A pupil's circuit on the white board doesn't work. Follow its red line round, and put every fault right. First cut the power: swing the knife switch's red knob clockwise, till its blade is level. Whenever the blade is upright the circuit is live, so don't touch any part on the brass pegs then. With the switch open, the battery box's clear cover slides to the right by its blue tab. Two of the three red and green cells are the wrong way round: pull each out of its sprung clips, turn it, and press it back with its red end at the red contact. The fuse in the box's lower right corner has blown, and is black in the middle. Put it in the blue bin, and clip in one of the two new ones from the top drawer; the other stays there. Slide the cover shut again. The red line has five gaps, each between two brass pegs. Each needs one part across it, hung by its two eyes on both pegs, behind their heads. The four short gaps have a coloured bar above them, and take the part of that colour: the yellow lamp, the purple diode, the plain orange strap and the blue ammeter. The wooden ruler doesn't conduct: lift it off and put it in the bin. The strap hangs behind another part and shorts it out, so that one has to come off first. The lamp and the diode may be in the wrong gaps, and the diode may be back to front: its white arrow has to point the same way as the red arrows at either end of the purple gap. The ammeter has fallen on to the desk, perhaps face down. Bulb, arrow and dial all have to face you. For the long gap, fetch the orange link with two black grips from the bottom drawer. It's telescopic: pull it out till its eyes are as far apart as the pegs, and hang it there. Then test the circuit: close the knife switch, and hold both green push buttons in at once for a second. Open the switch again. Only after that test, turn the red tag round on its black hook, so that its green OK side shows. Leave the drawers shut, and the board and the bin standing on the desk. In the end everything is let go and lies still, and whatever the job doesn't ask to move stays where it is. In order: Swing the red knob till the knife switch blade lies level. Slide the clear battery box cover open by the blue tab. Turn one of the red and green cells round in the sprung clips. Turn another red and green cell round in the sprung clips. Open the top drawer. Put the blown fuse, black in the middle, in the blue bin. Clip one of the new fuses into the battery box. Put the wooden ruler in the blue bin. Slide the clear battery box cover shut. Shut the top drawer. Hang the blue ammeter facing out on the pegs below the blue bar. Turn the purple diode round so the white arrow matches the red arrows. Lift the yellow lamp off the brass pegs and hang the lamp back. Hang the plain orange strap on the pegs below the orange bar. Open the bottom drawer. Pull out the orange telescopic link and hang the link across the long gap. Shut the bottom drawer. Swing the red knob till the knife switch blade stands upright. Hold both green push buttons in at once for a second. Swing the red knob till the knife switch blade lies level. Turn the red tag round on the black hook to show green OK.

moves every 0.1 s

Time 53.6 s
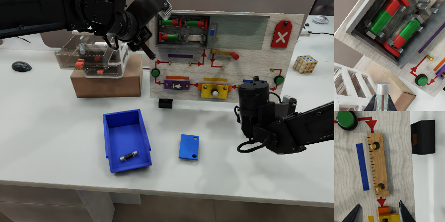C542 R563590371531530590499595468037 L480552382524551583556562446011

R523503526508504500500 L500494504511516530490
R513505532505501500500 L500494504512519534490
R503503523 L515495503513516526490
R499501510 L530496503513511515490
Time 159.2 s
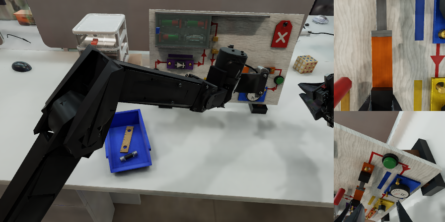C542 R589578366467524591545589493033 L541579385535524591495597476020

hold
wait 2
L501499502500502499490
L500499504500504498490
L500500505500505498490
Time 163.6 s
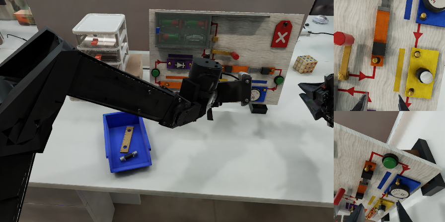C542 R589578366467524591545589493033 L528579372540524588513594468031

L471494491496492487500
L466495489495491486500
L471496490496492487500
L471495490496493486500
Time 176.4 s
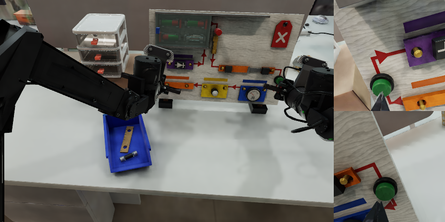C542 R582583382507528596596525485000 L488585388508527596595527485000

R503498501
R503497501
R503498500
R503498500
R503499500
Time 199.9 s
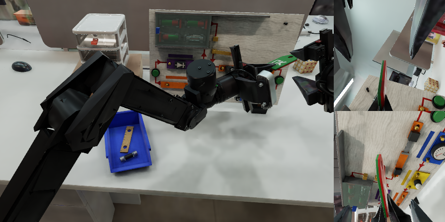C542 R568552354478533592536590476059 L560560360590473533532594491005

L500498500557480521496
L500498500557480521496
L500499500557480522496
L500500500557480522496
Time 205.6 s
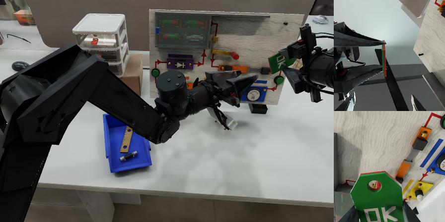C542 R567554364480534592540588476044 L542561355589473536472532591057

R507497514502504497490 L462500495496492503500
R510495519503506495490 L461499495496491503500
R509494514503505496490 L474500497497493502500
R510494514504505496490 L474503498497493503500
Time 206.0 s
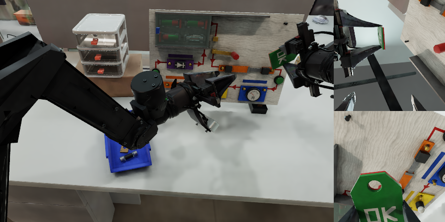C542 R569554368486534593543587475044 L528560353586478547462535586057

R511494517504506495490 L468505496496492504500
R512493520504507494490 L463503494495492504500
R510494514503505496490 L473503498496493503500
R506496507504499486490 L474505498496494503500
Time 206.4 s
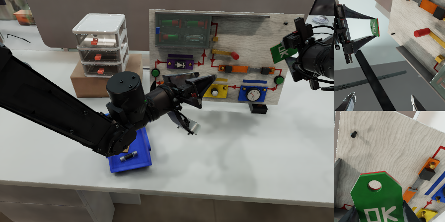C542 R572552373492532595548584476044 L515559351582483555453536580057

R503497503504494476490 L469506496495493504500
R502497502504492469490 L463505495494492505500
R502499502503495477490 L474504498496493504500
R503499502503494477490 L474507497495494504500
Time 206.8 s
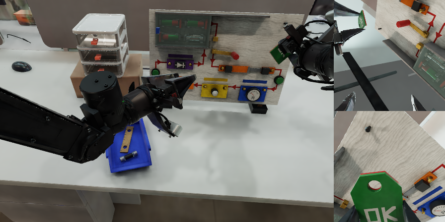C542 R571551374493531595572567483044 L503559349577489563444537574057

R503499502503493473490 L469508495494493504500
R501500502503491468490 L463506494494492505500
R501500502503494476490 L474506497496494504500
R502500501503494476490 L474507497495494504500
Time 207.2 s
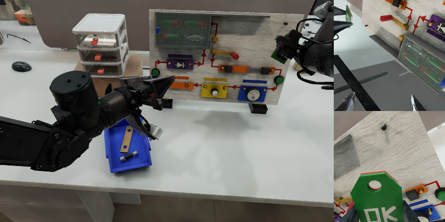C542 R570551374493531595591541493044 L491559347571494570437538567057

R503500501503493473490 L468508495494492504500
R502500501503492469490 L463506494494491505500
R502500501502494477490 L474508497495494504500
R507497511502500486490 L474509497494494504500
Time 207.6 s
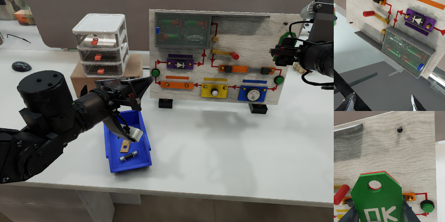C542 R569551374494531595599512503044 L479558345564500577429538559057

R512495520503505491490 L469509495493493504500
R516494525504508492490 L463507493493492505500
R513494518503507495490 L475509495494495504500
R509494515503505496490 L478510495494496504500
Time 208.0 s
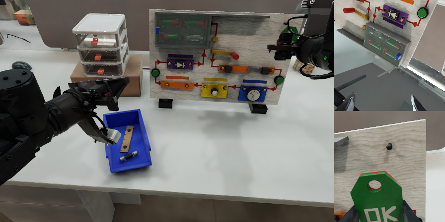C542 R573550381503529596600503496044 L467558343556506583422537550057

R508496515503504497490 L476509495494496503500
R507498515502504498490 L475508495494495503500
R506498513502503498490 L481509496494497503500
R506496511502503498490 L485509496495498503500
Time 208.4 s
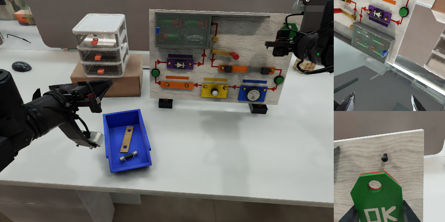C542 R575550386506528596600501493044 L458558341550511586417536543057

R505497508502502499490 L489507497496499502500
R504498508 L496506499497500501500
R504499509 L500506500
R503500510 L501505501
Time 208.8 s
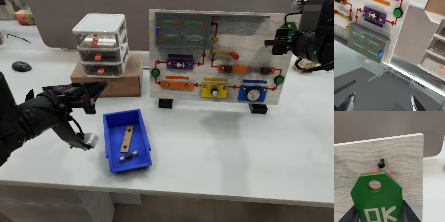C542 R576551388507527596600500492044 L456559340549512587416536542057

R502500509 L501505501
R502499509 L501504501
R502498509 L501504500
R502498507 L501503500
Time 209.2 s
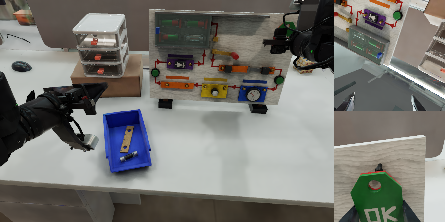C542 R576551391508527596600500492044 L456560340549513586417536542057

R501498504
R501498502
R501497502
R501498502
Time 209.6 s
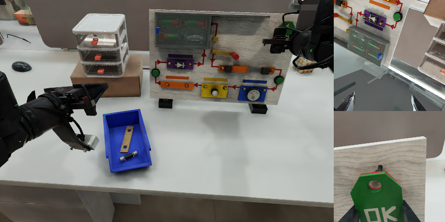C542 R576551392508527596600500492044 L456560341549514586417536542057

R501498501
hold
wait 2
R502500502502501500490
R503500504503501500490
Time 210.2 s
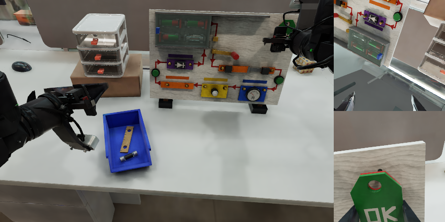C542 R576550392508524597600500492044 L456560341549514586417536542057

R503501504503501500490
R503504504
R502504504
R501504505
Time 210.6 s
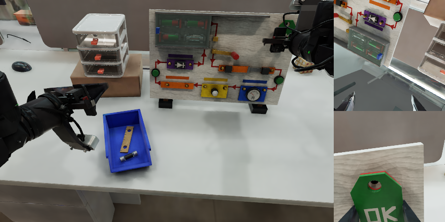C542 R577551394509523597600500491044 L456560341549514586417536542057

R500501503
hold
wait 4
R501501502
R501502504
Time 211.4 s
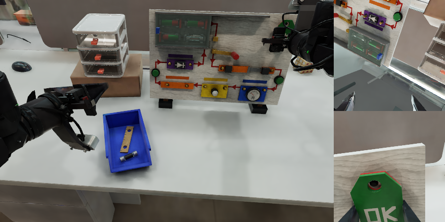C542 R577551395509523597600501491044 L456560341549514586417536542057

R500503505
R500503505
R500502503
hold
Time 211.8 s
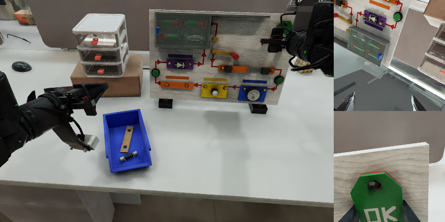C542 R577552397509523597600500491044 L456560341549514586417536542057

hold
hold
R500500500501500500515
R501500500501500500515
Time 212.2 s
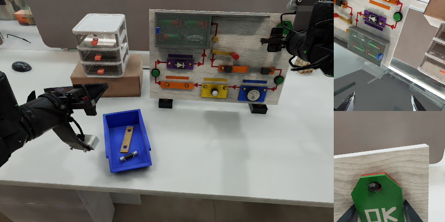C542 R577552397509522597600501491051 L456560341549514586417536542057

R501501500500500499510
R500503500
R500503500
R500503499
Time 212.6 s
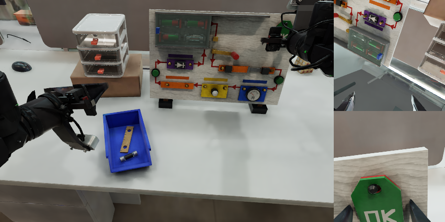C542 R577551397509521597600500491057 L456560341549514586417536542057

R499499485
R498496471
R501491462500499501500
R501489461
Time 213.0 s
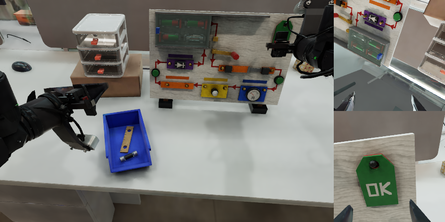C542 R578551386509523597600500491057 L456560341549514586417536542057

R501495465500497501500
R503500466499496501500
R506503465499495501500
R506503466499495501500
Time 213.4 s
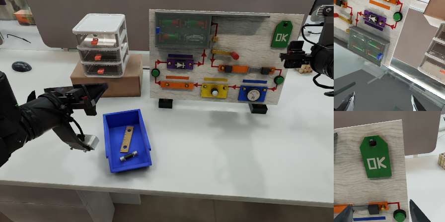C542 R580551372505524597600501495057 L456560341549514586417536542057

R505503466500494501500
R504503465499494501500
R504504468499494501500
R502502480500496501500
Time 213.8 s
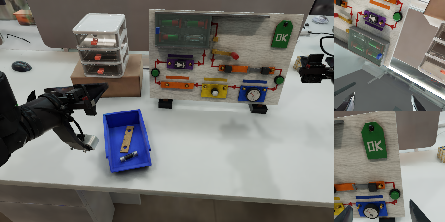C542 R582552360500525597600502499057 L456560341549514586417536542057

R501503484499496501500
R500502483499497500500
R501501483500497500500
R501502486
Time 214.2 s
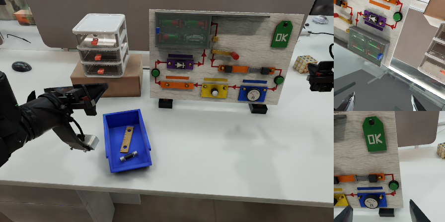C542 R583553354497525597600503502057 L456560341549514586417536542057

R500502489499497501500
R500501491
R499501492
R499502492500497500500
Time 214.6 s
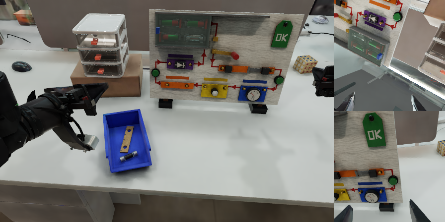C542 R584554351496526597600504503057 L456560341549514586417536542057

R499502492
R499501493
R499500496
R499500498
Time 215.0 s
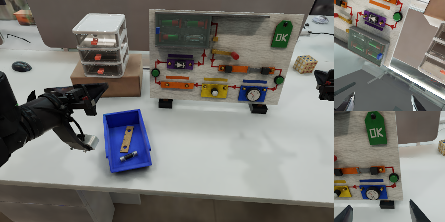C542 R584554349495526597600503505057 L456560341549514586417536542057

R498500499
R498500499
hold
hold
hold
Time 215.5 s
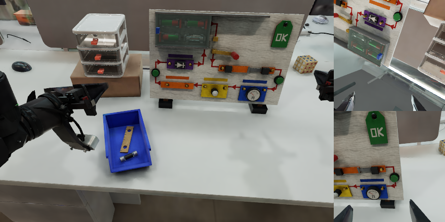C542 R584554349494526596600504505057 L456560341549514586417536542057

hold
hold
hold
hold
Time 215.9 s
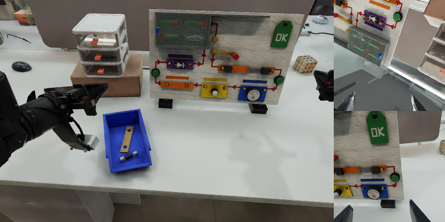C542 R583554348494526596600504505057 L456560341549514586417536542057

hold
hold
hold
hold
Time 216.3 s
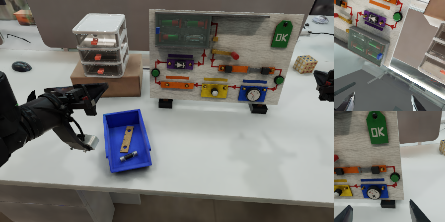C542 R583554348494526596600504506057 L456560341549514586417536542057

done
